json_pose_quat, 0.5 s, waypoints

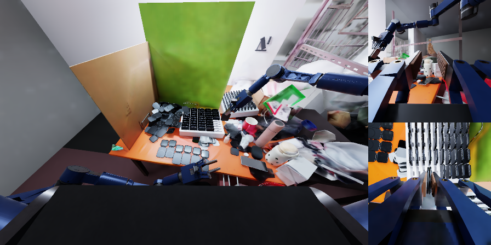R 583 -307 186, 6 42 -90, 99 -15 0, 7. L 217 -156 164, 17 -90 39, -98 -19 0, 29. Base. Camera 21 -1 682, 68 1 -73, 1 -100 0
{"right": {"position": [0.583, -0.307, 0.186], "rotation": [0.144, -0.740, -0.636, -0.166], "gripper": 0.007}, "left": {"position": [0.217, -0.156, 0.164], "rotation": [0.532, 0.426, -0.352, 0.642], "gripper": 0.029}, "base": [0.000, 0.000, 0.000]}

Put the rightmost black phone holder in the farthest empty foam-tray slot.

{"right": {"position": [0.608, -0.291, 0.164], "rotation": [0.149, -0.730, -0.649, -0.154], "gripper": 0.000}, "left": {"gripper": 0.030}}
